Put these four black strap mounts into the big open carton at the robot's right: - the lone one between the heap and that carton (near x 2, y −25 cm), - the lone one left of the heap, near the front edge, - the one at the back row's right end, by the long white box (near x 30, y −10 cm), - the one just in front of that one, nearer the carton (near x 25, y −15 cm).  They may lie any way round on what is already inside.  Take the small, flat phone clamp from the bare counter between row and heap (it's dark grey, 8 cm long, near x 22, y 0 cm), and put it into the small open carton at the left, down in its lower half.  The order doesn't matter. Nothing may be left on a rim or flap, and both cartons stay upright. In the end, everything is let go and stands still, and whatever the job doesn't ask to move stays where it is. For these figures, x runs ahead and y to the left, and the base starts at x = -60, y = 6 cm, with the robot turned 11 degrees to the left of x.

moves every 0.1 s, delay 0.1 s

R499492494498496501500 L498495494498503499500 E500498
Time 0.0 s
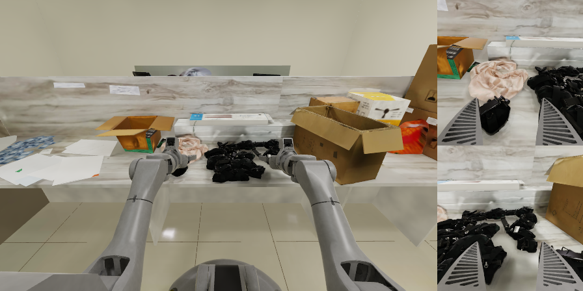C527 R566613439503544590600500497119e553591283 L453613440502543590600498499119e439591284 E500527

R498483488495493502500 L497489487495506499500
R500470481493489502500 L492481480492510499500
R499462477491486502500 L491476476491513498500
R501456474490485501500 L487471472490513500500
R502453472490486501500 L487470468489513501500
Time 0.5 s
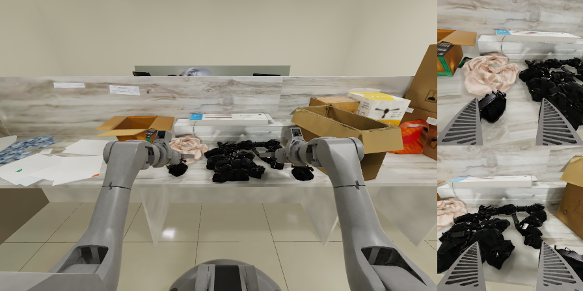C527 R562603430485553583599505515119e565588289 L453607431517554583598494483119e427586286 E500527

R509467479492491498500e593460519 L491478482494507501500
R507461468488491496500e596442523 L489476472490506504500e422432503
R508450458485491495500e596423526 L487469458486507505500e422411505
R508440449482493493500e588408529 L489460447483506507500e431402509
R511431441480496491500e580396529 L489454436481504509500e439392510
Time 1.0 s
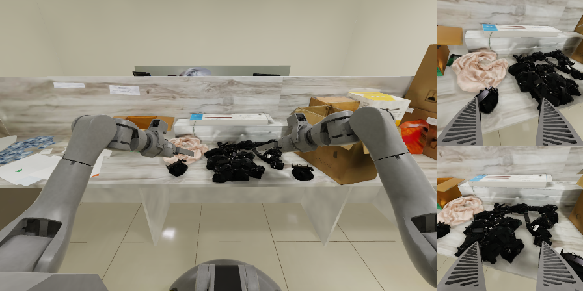C527 R557592424474560575596508527119e590576296 L455598423527561574596492472119e406569290 E500527

R517441449483498492500e567409521 L485460444484501508500e451406505
R520435443481503491500e573386512 L486456437483497510500e455392503
R525445455485505492500e562401505 L482464449486496509500e463407499
R529440452484510491500e562377496 L482461444484492510500e467381494
R530439455484514491500e552362489 L484460445485489510500e475363490
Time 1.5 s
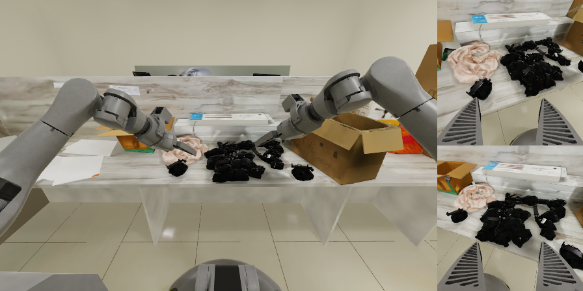C527 R550579409474574562594504534119e608550303 L461589407527573563594495466119e393543294 E500527

R526432458486517491500e536353483 L481454452488485509500e488356486
R527441470491516494500e524384482 L477459468492486506500e494392484
R528451478494515497500e518414481 L476466478495487503500e496424482
R527459488498512499500e513442482 L478470490499489501500e496452483
R517465500502507500500e507469489 L488471503503494499500e497478489
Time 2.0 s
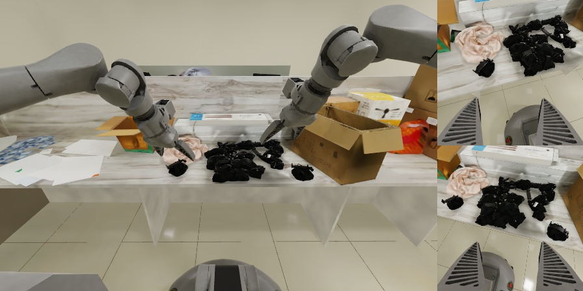C527 R554568397487585551597500524119e618517302 L459583392513584552597500475119e389507293 E500527

R505480504503502500500 L497484504
R500496501 L500496501
hold
hold
hold
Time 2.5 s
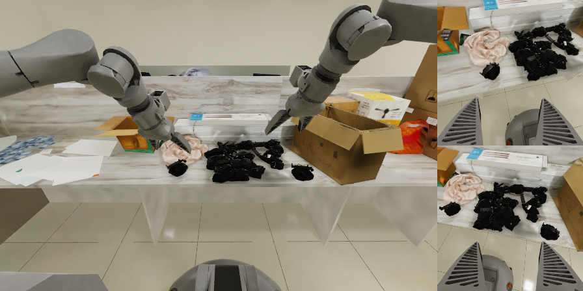C527 R557561397489584554598500520119e620510299 L457578393512583555598500479119e389503291 E500527

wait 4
B505501498
B510501496
B515502495
B519502495
B521502494
B522503493
B522503493
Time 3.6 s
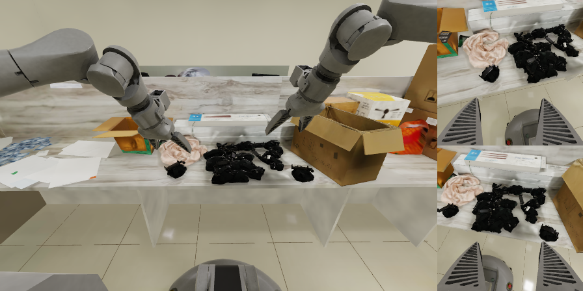C527 R558562399490584554598499519119e619511301 L458578397513583554597500477119e388503296 E500527

B522503493
B522504493
B521504493
B521504494
B521504494
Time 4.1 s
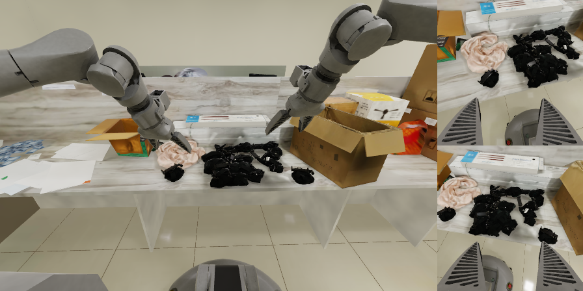C527 R559564399490584554598499519119e621513300 L459580396513583554597500478119e389506294 E500527

B522503493
B522503493
B522503493
B522503493
B522504494
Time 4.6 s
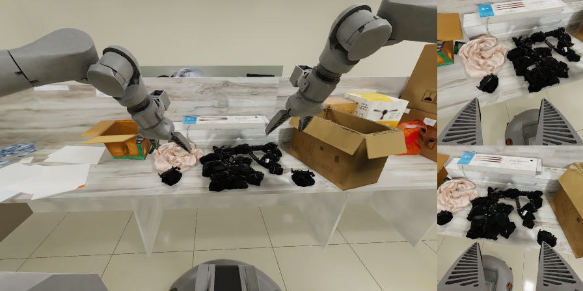C527 R556564398490584554598499519119e618513299 L456580395513583554597500477119e386505294 E500527

B522504493
B522504493
B522504493
B522503493
B522503494
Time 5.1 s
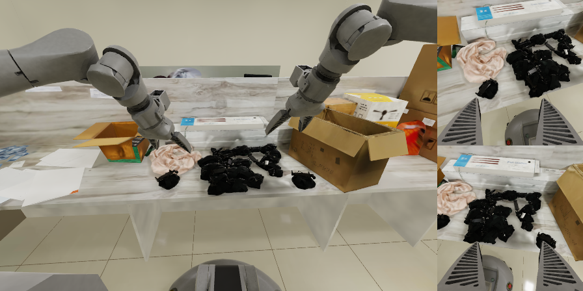C528 R558562397490584554598499519119e621511299 L459578394512583554598500478119e389503293 E500527

B522503494
B521503493
B521504493
B521504493
B522504493
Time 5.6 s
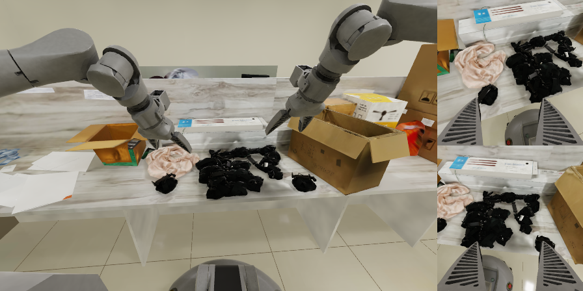C527 R560561400490584554598499519119e622510302 L461577397512583554598500478119e391503295 E500527

B522504493
B522503494
B522503494
B522503494
B522503493
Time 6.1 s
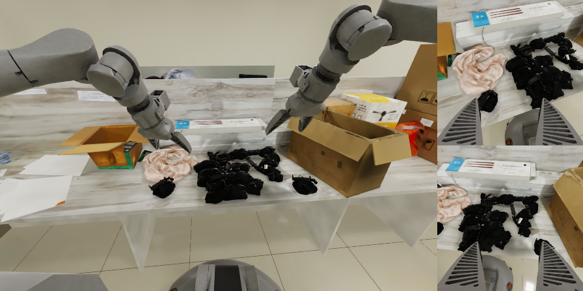C527 R556559396490584554598499519119e618509297 L457576393513583554597500477119e386501292 E500527

B522503493
B522503493
B521503493
B521503493
B521503493
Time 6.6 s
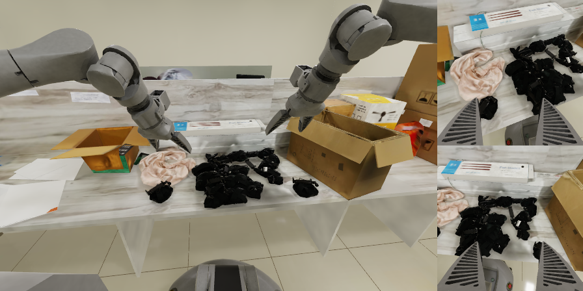C527 R555564400490584554598499520119e618513302 L456580396512583554598500478119e387506295 E500527

B522503493
B522503494
B522503494
B522503493
B522503493
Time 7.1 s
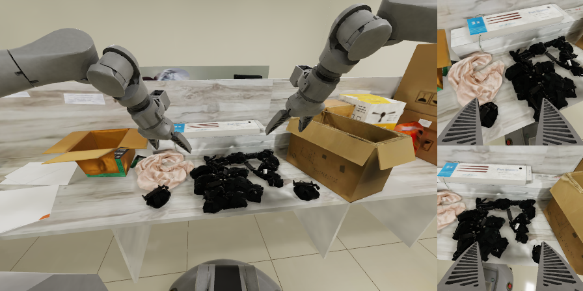C527 R557561398490584554598499519119e619511300 L458578395513583554597500477119e388503294 E500527

B522503493
B522503493
B522502493
B522502493
B522502494
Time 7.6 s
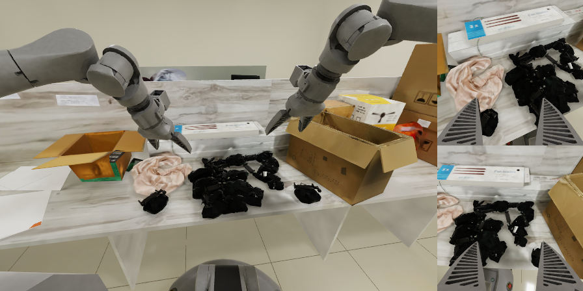C527 R561560395490584554598499519119e624510297 L462577392512583554598500478119e392502290 E500527

B522502494
B522502493
B522501493
B522501493
B522501493
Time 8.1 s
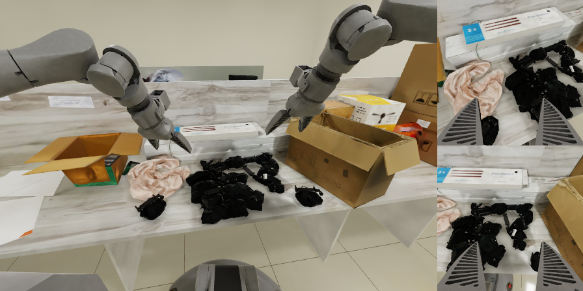C527 R559563400490584554598499519119e621512302 L459579397513583554597500478119e390505296 E500527

B522501493
B522501494
B522501494
B522500493
B522500493
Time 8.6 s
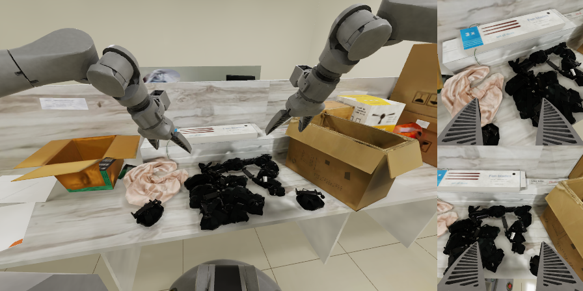C527 R556562398490584554598499518119e618511299 L457578396513583554597500477119e386504295 E500527

B522500493
B522501493
B522501494
B522501494
B522501493
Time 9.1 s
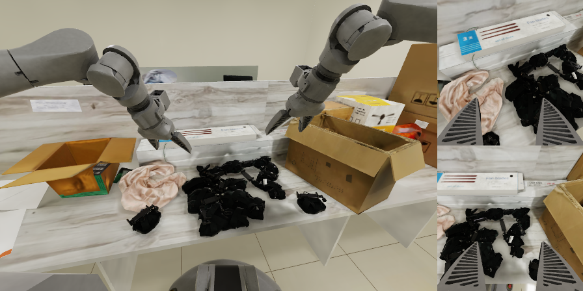C527 R556561399490584554598499519119e618510301 L456577396512583554598500478119e387502294 E500527

B522500493
B522500493
B522500493
B522501494
B522501494
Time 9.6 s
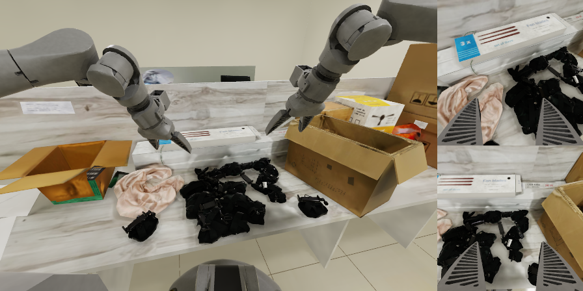C527 R558560397490584554598499519119e620510298 L459577394513583554597500477119e389502293 E500527

B522501493
B522501493
B522501493
B522501493
B522501493
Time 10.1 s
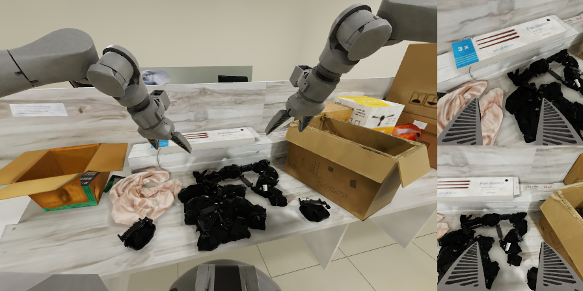C527 R557561398490584554598499519119e619510299 L458577395513583554597500477119e387502295 E500527

B522500493
B522500493
B522500494
B522501494
B522501494
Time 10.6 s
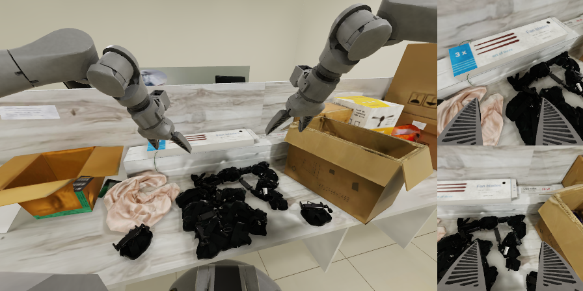C526 R558560400490584554598499519119e620509301 L459576397513583554597500477119e388501296 E500527

B522501493
B522501493
B523501493
B523501493
B523501493
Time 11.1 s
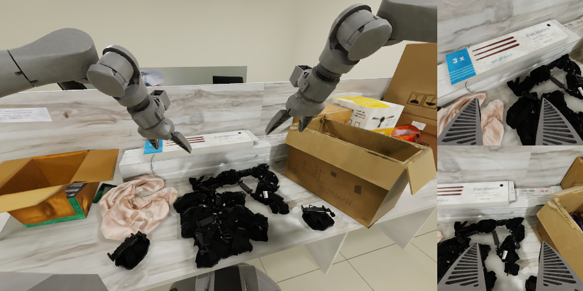C527 R554560397489584554598499521119e618509300 L454576392512583555598500479119e386501290 E500527

B522501493
B522501493
B522501494
B522500494
B522500493
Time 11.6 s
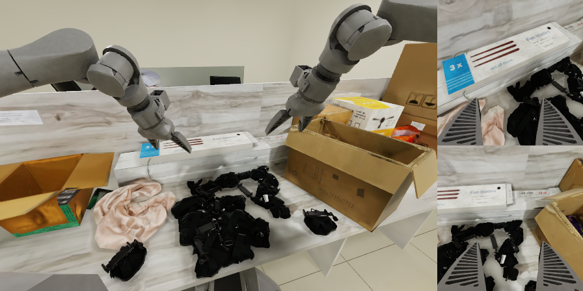C527 R558562399490584554598499519119e620512301 L459579396513583554597500478119e389504295 E500527

B522500493
B522501493
B522501493
B522501493
B522501494
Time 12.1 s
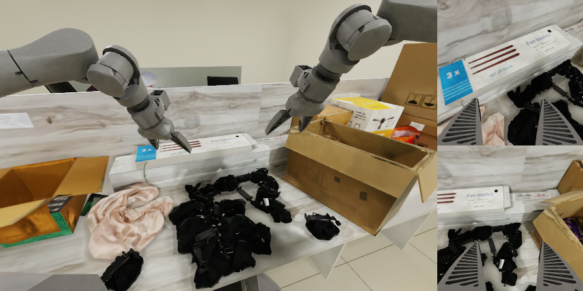C527 R556563400489584554598499521119e620513302 L457579395512583555598500479119e389505292 E500527

B523501494
B523501493
B523501493
B522501493
B522501493
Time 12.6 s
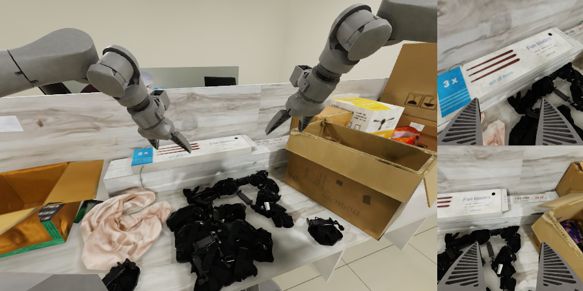C527 R556562394490584554598499518119e618512295 L457579391513583554597500477119e386504290 E500527

B517500495
B512500497
B508499499
hold
hold
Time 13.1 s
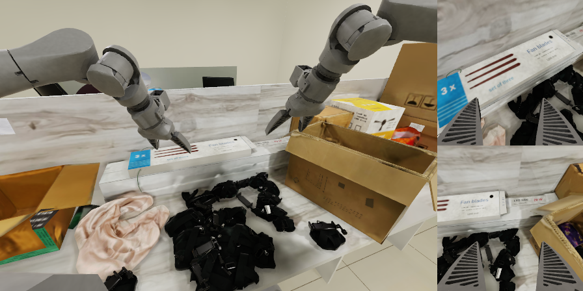C527 R557564398491584554598499518119e618513299 L458580396513583554597500477119e387505296 E500527

hold
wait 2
R499513502498499500500
R499527505496498500500
R499538505495497499500
R498542504494496499500e494502507
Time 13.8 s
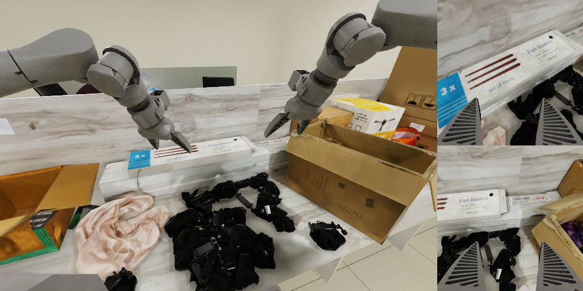C527 R557569400490585552598500519119e617514300 L458580396513583554597500477119e387505296 E500527

R497543504494496499500e493501508
R498518506498497499500
R497520505498497499500
R498534504495496499500
R497542504494496499500
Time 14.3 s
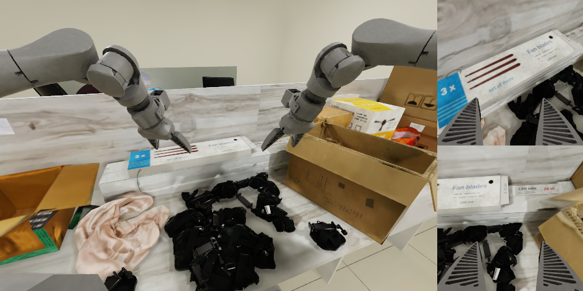C527 R556584402488588545597501525119e614516304 L458580396513583554597500477119e387505296 E500527

R498529502496498499500
R498529501496498499500
R499535503496498499500e491508508
R498543502495499499500e489511510
R497527503
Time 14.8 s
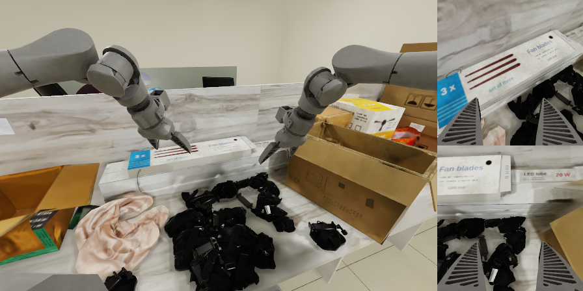C527 R555599404487591539596502528119e610521308 L458580396513583554597500477119e387505296 E500527

R498527502498502499500
R499534503499504498500
R500542503498505498500
R499529501498503499500
R504527504499502499500
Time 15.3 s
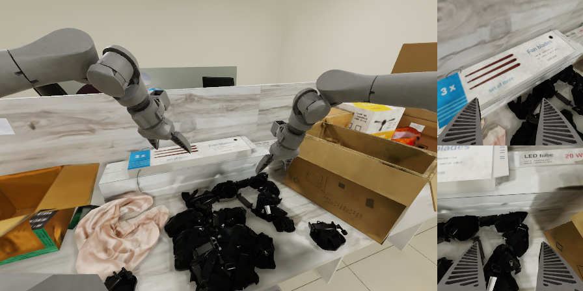C527 R554614406490593536597501523119e607526311 L458580396513583554597500477119e387505296 E500527

R507529508500503499500
R506531506500503499500
R504526505
R503518503499501500500
R504514503
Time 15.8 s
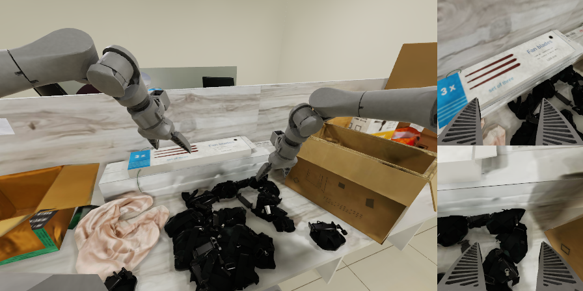C527 R557625410493593537598500519119e605531312 L458580396513583554597500477119e387505296 E500527

R504513504
R504513503
R503511502
R503510501
R503510501e497509500
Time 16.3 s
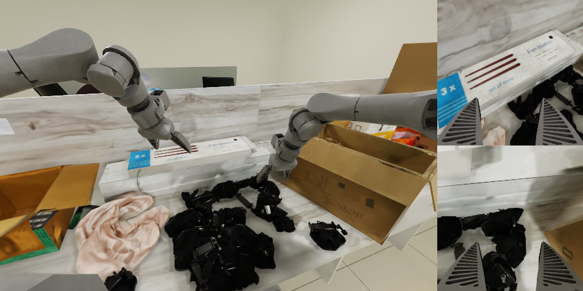C527 R559629412493593537598501519119e603533313 L458580396513583554597500477119e387505296 E500527

R503509502
R502509501
R501506500
R500504500
R499503499
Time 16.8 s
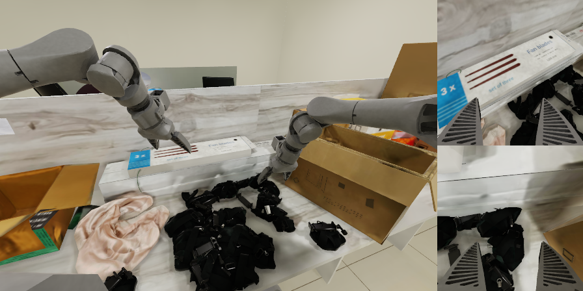C527 R560631413493593537598500518119e602535313 L458580396513583554597500477119e387505296 E500527

R499502499
R499502499
R499502499
hold
hold
hold
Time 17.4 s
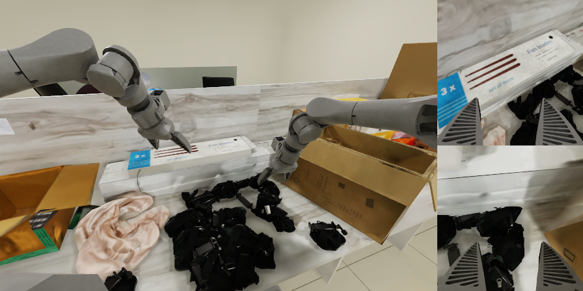C527 R560632412493593536598500519119e602535313 L458580396513583554597500477119e387505296 E500527

hold
R500507502
R499515504
R498521504
R498523504
R500523503
R500520502
